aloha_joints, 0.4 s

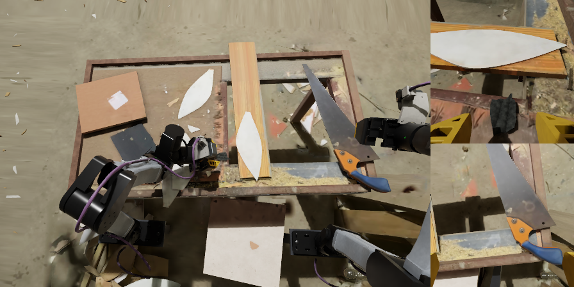R joints -13 77 98 -83 -6 -10, 276 -356 304, 46 0 -89, -2 -100 -1, 93. L joints -26 99 29 29 45 31, 264 54 46, 19 -87 -46, -98 -21 -1, 47. Camera 32 38 898, 30 2 -95, 6 -100 0
[-0.448, 1.722, 0.513, 0.509, 0.778, 0.537, 0.51, -0.230, 1.351, 1.710, -1.457, -0.108, -0.177, 1.00]

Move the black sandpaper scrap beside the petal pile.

[-0.487, 1.822, 0.581, 0.502, 0.748, 0.547, 0.51, -0.230, 1.351, 1.710, -1.457, -0.108, -0.177, 1.00]
